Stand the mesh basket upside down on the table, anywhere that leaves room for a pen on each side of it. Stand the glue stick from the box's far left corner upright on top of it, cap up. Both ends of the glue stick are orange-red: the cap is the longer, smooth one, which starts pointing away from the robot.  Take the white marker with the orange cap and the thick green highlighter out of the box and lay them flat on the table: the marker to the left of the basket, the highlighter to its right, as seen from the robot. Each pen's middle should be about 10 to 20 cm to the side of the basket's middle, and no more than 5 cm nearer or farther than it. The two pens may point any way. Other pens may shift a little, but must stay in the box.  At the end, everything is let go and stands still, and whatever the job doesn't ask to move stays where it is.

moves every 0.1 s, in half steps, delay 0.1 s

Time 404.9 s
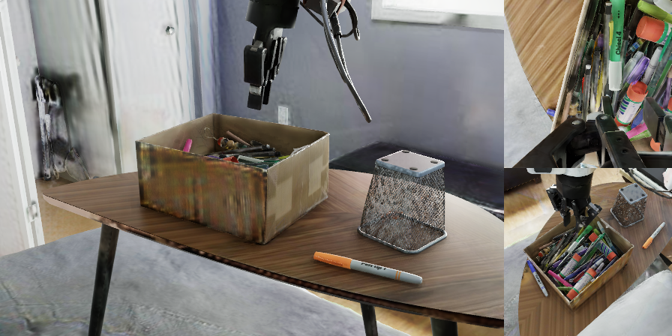C521 R505562476486599504468499405033e614483406

R502498497
R502500497
R504500498
R504500498
R504500498
R504500498
R504500498
R497530498
R490558497500498497500
R484580498
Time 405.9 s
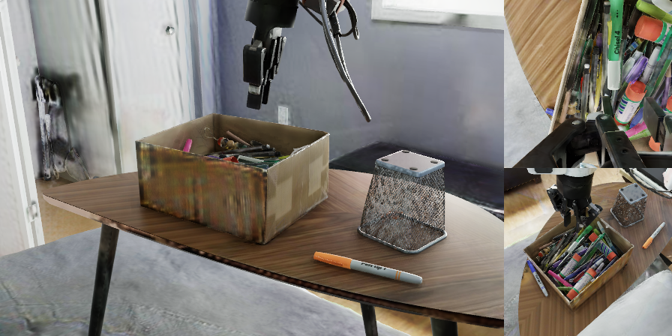C521 R505563475487599504468499405033e614484406

R478592503
R475590506
R477578507503498502500
R481554508
R484540508
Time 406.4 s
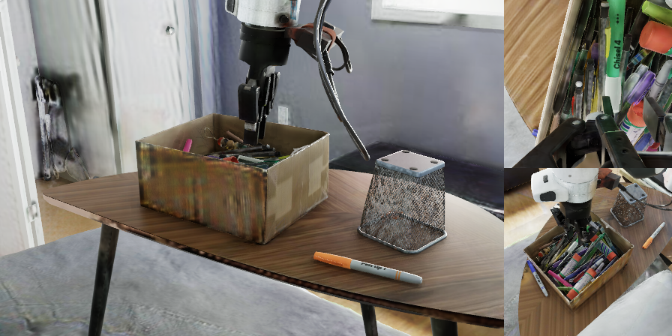C521 R504577474489599502469499405033e610487408

R484534508
R487532508
R487532508
R486532505
R486524505
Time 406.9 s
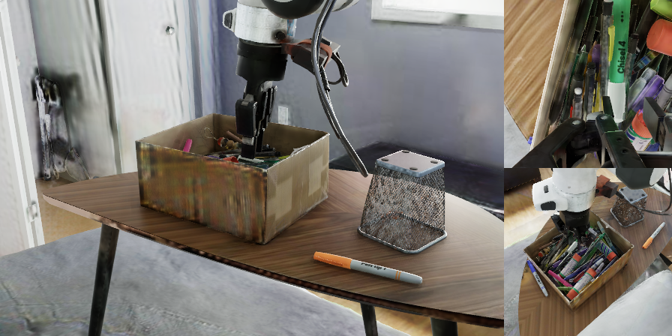C521 R503582475489599502469499405033e608488409

R486524505
R488524506
R488526506
R488522506
R488518506
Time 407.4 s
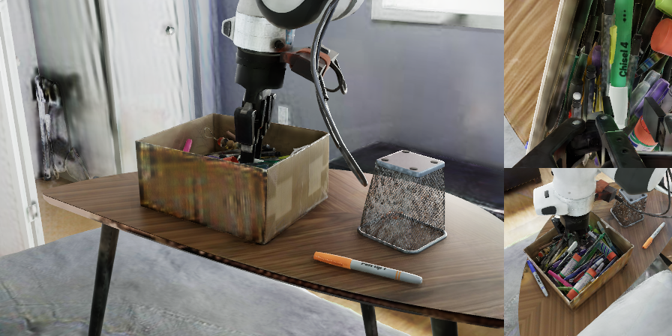C521 R502585475489599502469499405033e607489409

R489512504
R489512504
R489512504
R492512504
R496510502
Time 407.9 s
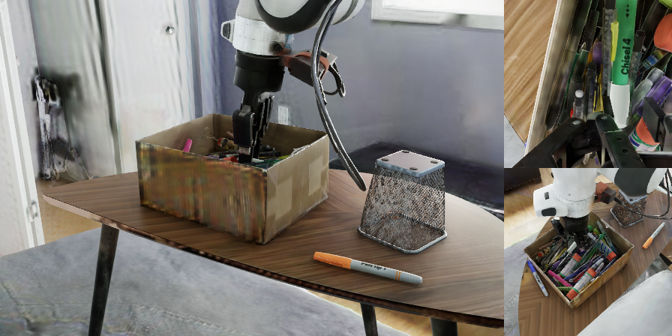C521 R502586475488599503469499405033e607489409

R496508502
R496508502
R496508502
R496508502
R496508502
R496508502
R496508502
R496508502
R496508502
R496508502502500501467
R496508502502500501467
R496508502502500501469
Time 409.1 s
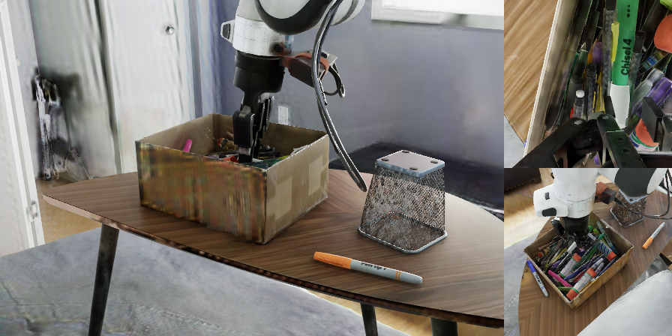C521 R502586476488599503470500405026e607489409

R495510496500500500478
R496510492500498500483
R496510492500498500483
R496510492500500500483
R496510492
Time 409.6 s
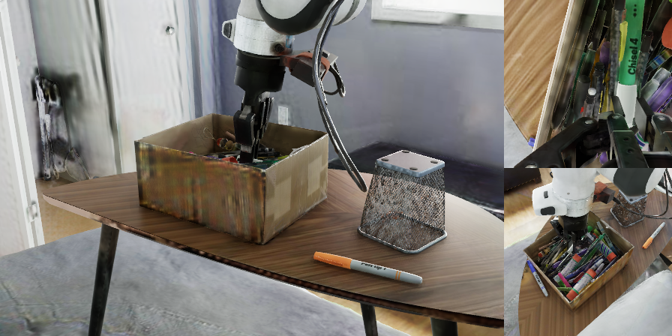C521 R501586476487599504469500405017e607489409

R496510492
R496510492
R496510492
R496510492
R496510492
R496510492
R496510492
R496510492
R496510492
R496510492
R496510492
R496510492
R496510492
R496510492
R496510492
R496510492
R495484494
R492458494
R488418496498502499490
R484378498498506496490
R498346499496510492490
R515330504496516492490
R552370507497518490490
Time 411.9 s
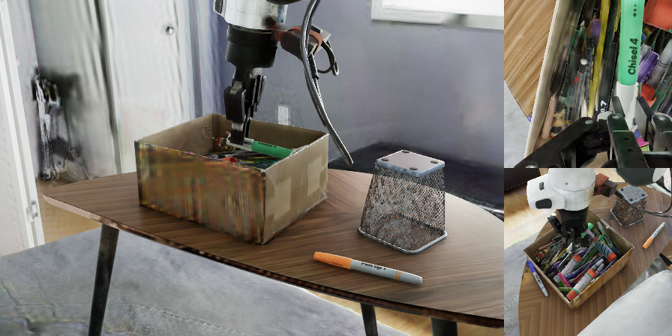C521 R498574475487599503469499405017e608488409

R585416507497518490490
R611458506497518488490
R626482503497518488490
R635492497497518488490
R637490491498516489490
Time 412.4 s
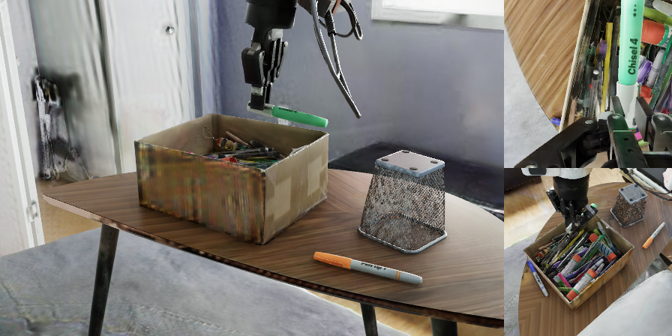C521 R508564477490599502462498408017e613484407

R608484489500514493490
R607482488501514496490
R609482492501514496490
R620486493501516496490
R598484497502514497490
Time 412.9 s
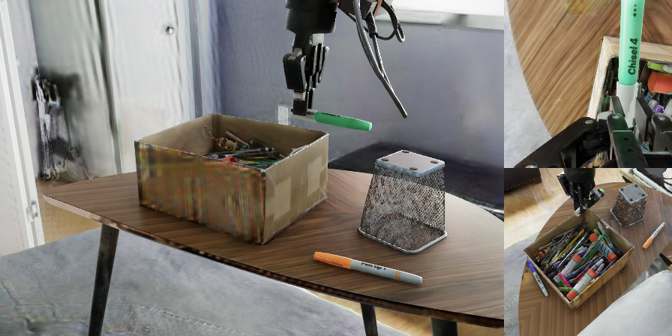C521 R524565475494600500457498410017e622479402

R600486498502514497490
R602488495502514497490
R614490496501514496490
R592488497502512497490
R594496496502512497490
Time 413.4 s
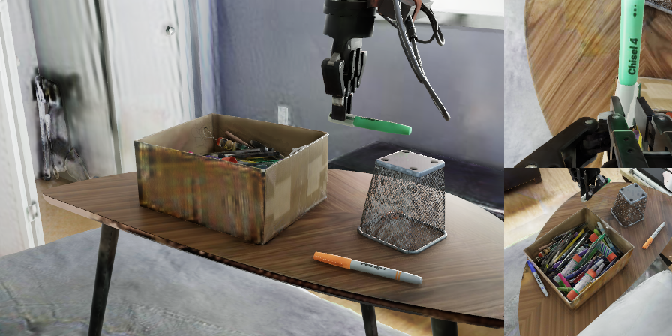C521 R539567475497600499451498413017e630476398

R595506497502512497490
R604518496502514497490
R597536498502514497490
R585552497502512497490
R574562496502510497490
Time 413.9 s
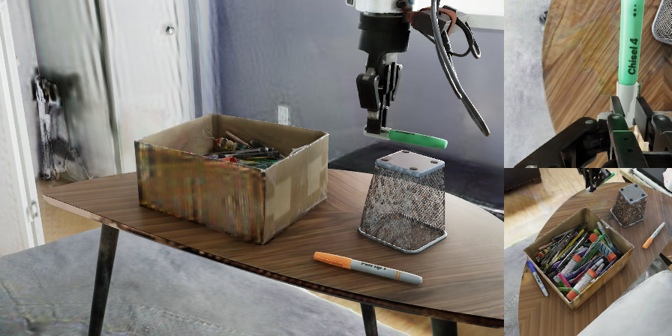C521 R553574474499600499447498415017e636474394

R560568498501508498490
R548564499503508500490
R539554505503508500490
R530532507503506500490
R522526511501506498490
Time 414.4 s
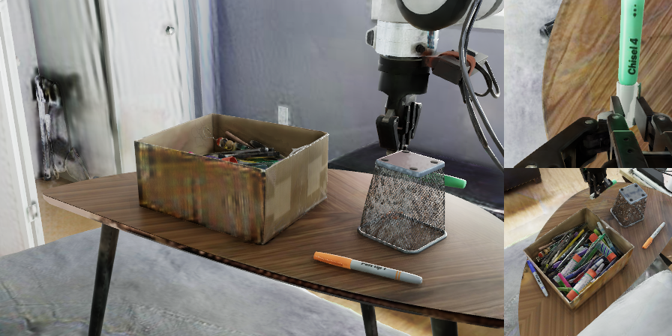C521 R560588472499600499445499417017e637474394

R515520514
R512518514
R512518514
R512514514
R512508514
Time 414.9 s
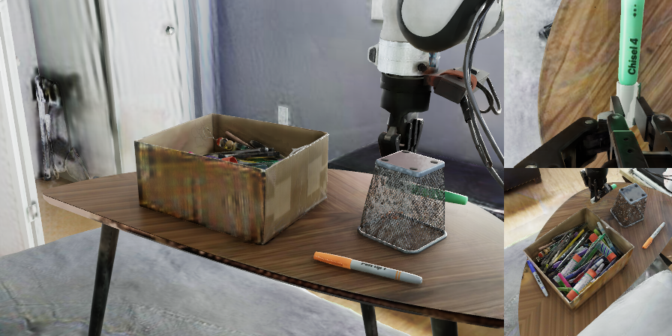C521 R561594472500600499444499417017e636474395

R509506514
R509504514
R509506514
R510502513
R510498513
